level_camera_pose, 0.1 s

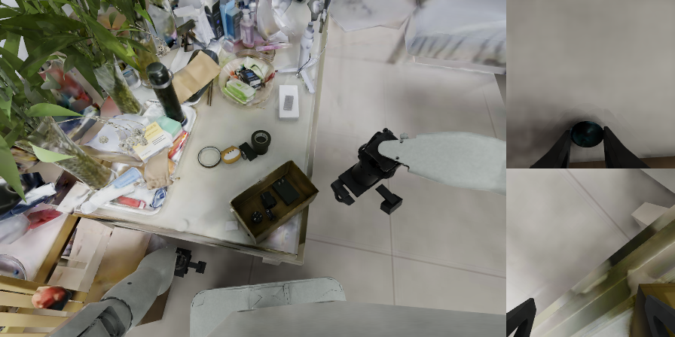R 271 639 256, 0 100 0, -82 1 -58, 89. L -285 1139 109, 0 100 0, -21 0 -98, 28. Base. Head -6 63. Camera 1158, 0 90 45, 100 -1 0
R568660314500600500418501442089 L429785277500600500479500402028 B500500500 E500500

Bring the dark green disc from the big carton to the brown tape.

R568660314500600500418500442090 L432779277501600501484501401026 B500500499
